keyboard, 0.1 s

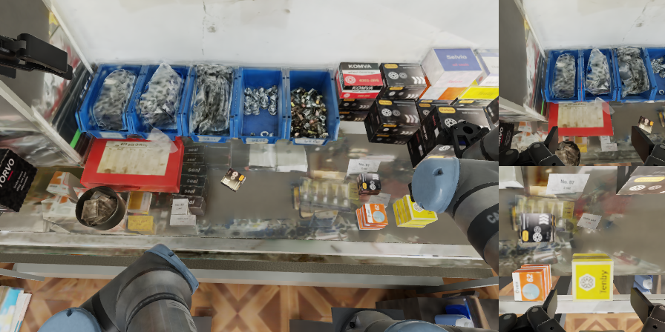R 425 615 244, 0 100 0, 100 0 -3, 87. L -321 302 329, 4 87 48, 100 -1 -7, 88. Camera 734, -1 88 48, 100 1 0

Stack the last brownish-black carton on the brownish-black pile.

R> a26 f2 w21 i1 q4 x1
